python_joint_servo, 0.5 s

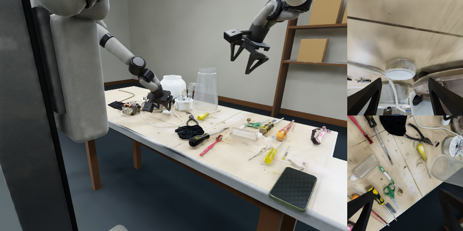R joints -49 57 -37 -84 -11 -59 -71, 475 -209 272, 6 42 -91, 37 84 41, 89. L joints -54 43 -90 -96 -71 5 -49, 444 153 40, 49 12 -87, -23 97 1, 62. Camera -205 -538 337, 68 65 -34, 69 -72 0
right.servo_j([-0.861, 0.988, -0.639, -1.464, -0.197, -1.036, -1.231])
right.gripper.move(0.089)
left.servo_j([-0.940, 0.758, -1.565, -1.680, -1.239, 0.084, -0.853])
left.gripper.move(0.062)

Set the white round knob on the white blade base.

right.gripper.move(0.090)
left.servo_j([-0.932, 0.751, -1.559, -1.677, -1.241, 0.080, -0.844])
